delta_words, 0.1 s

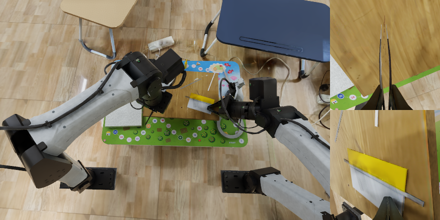R 164 596 203, -68 67 30, 66 74 -14, 0. L -37 551 200, 5 100 8, 88 -1 -47, 9. Camera 715, -1 95 31, 100 1 0

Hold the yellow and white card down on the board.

R right 0 L right 40 up 5 away 3 tipaway 3 tipright 1 close 2
